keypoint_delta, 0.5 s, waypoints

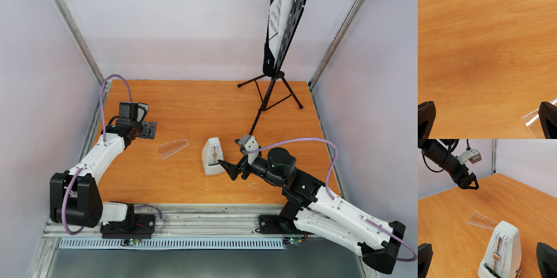R 80 672 353, -77 26 59, 61 1 79, 92. L -268 789 536, -1 75 66, 98 14 -15, 92. Camera 942, 1 86 51, 100 -1 0

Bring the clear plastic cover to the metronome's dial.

R509456534507502364403501417 L536508519498546396521532481
